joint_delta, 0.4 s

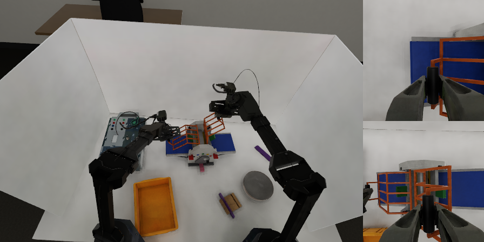R joints 18 19 -21 7 69 13, 498 -100 317, 33 24 -91, 11 -97 -22, 12. L joints -17 19 10 -5 37 -24, 471 132 145, 36 -15 -92, 13 -97 21, 12. Camera -73 63 980, 62 1 -78, 5 -100 3

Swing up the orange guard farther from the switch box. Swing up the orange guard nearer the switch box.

R497492489500516508524 L468441383518670464488
